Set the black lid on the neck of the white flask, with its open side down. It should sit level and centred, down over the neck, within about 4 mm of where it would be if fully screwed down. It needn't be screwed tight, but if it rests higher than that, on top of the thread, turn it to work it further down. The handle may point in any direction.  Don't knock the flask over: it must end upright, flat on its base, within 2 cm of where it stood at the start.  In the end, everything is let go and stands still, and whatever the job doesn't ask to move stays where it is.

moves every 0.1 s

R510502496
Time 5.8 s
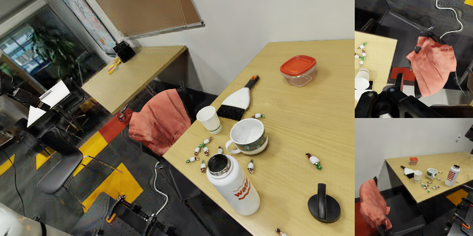C533 R356534388500596528420483558087e319489256

R520504491499499500500
R540508482
R557511475497498499500
R572514467496498499500
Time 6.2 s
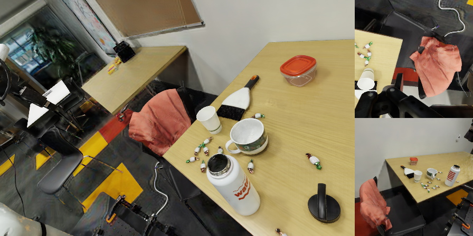C533 R363535385499596528420483558087e320489256

R580516462496497498500
R583518460495497498494
R584520459495497499494
R584521460494496499493
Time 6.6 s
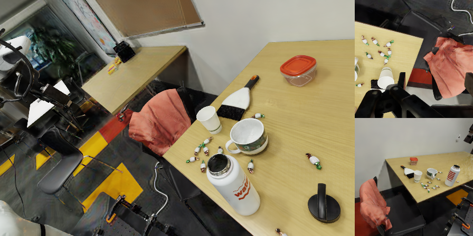C533 R387540374500597525419485557081e321487258

R585522461494496499500
R586521464495496498495
R588520466495497498500
R589521466495497498495
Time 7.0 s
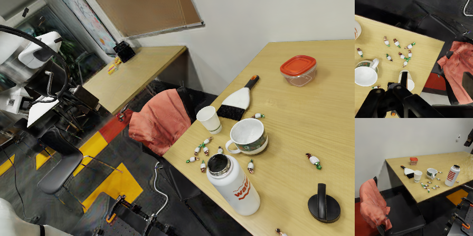C533 R413549361499598520418488556076e327482264

R590522466494497498500
R591524465494496498494
R591526465494496498500
R591528464494496499494
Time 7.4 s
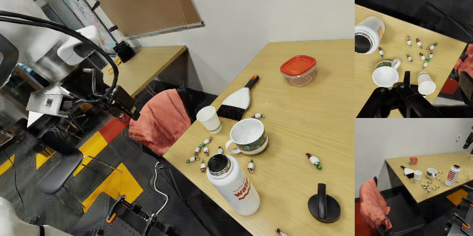C533 R436557350499598517416490554069e337476274

R591530464493496499500
R591532464493496498494
R591534466493497498500
R589537469494497499493
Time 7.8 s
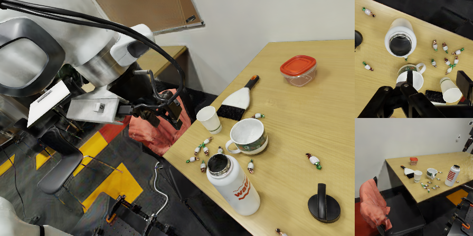C533 R460567338500599512415493553062e351472288

R588539471494497499500
R587543472494496499495
R587547473493496499500
R585553472493496499495
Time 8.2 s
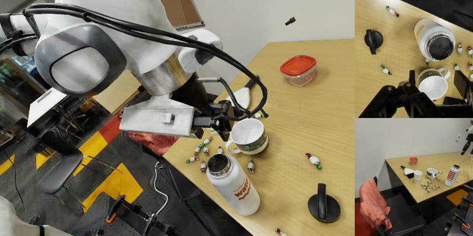C533 R481579329499600509414495551057e369475307

R584558471493496499500
R580565471493496499495
R576569473494496499500
R568575478495496499500
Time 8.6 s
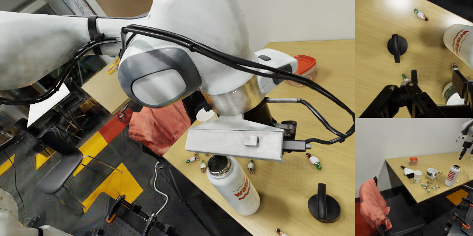C533 R500598319499600503413498550052e389487323

R562580482496496499500
R550578488498496499500
R541574492
R531560497
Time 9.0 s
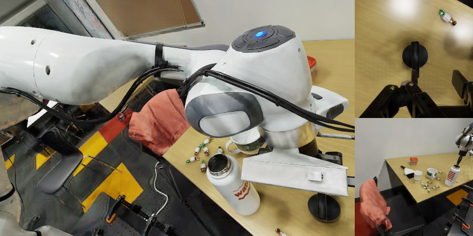C533 R510622314498600498412499548052e404503327

R524547500
R519530503502499498500
R515518504503499498500
R513508504503499498500
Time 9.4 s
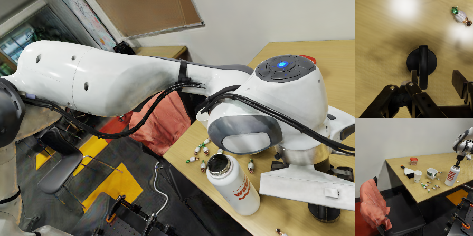C533 R513633313498600497412499547052e410511328

R511501504503499498500
R510498503503499498500
R509498504503499498500
R508498503503499498500
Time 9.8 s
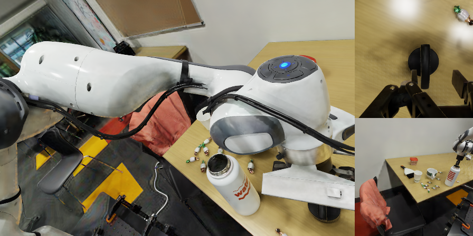C533 R514633314498600498412499547052e410512328

R507499503503499498500
R506499502
R504500501
R503500501
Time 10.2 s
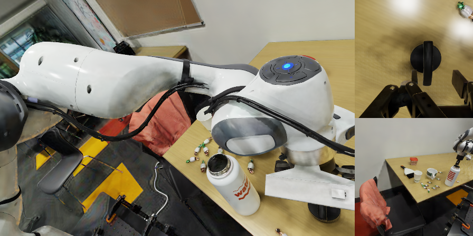C533 R516633314500600500411500546052e411512327

hold
hold
hold
hold
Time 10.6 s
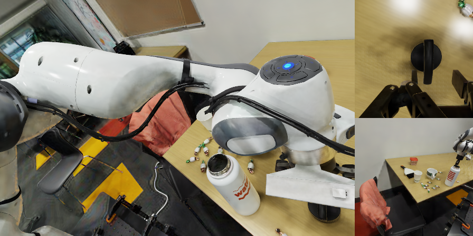C533 R516633314500600500411500546052e411512327

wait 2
R500507500
R500514501
R501525502
R502533503
R503536503500499500500
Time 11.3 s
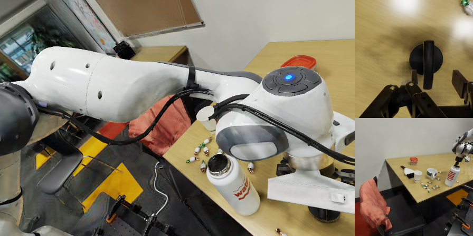C533 R515639315500600500411500546052e413515327

R504535502
R504527501
R504520500
R504511500
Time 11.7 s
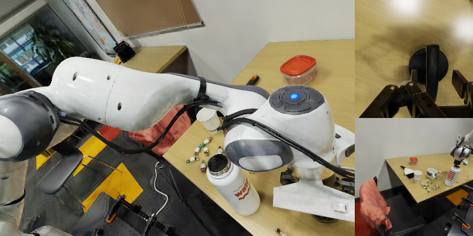C533 R516648315500600500411500546052e415521327

R503504500
R503500500
R502498501
R501499501
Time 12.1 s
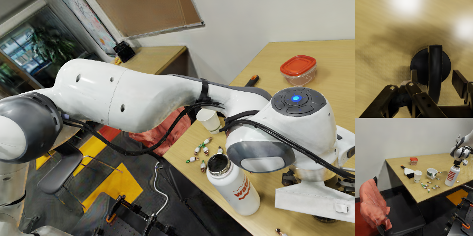C533 R516649315500600500411500546052e416522327

hold
hold
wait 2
R500499500500499500460
R500499500500500500460
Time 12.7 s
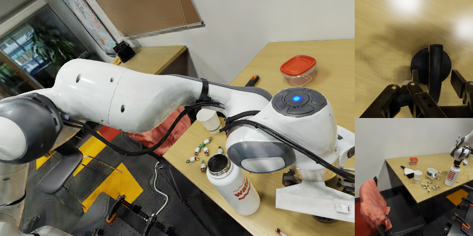C533 R516649316500600500411500545044e416522327

R500499500500500500460
R499499500500500501461
R499499500500500501471
R499499500500500501481
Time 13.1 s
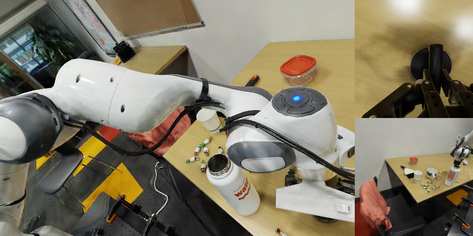C533 R517649316500600500411500545018e416522327

R499500500500500501482
R499500500500500501482
R499500500500500501482
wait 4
R499488499
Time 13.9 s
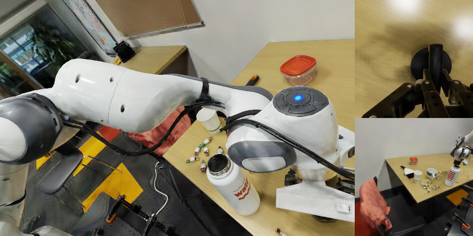C533 R516649316499600501411499545018e416521327

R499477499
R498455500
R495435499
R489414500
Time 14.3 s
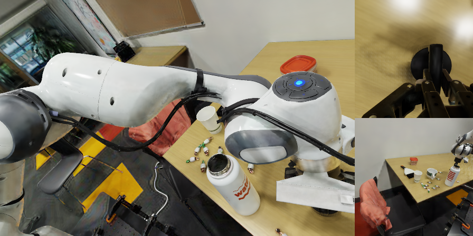C533 R518642316500600501410499544018e415519326

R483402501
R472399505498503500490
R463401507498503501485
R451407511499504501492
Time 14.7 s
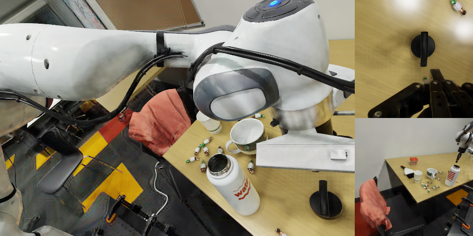C533 R517609318501600501410500544000e405502324

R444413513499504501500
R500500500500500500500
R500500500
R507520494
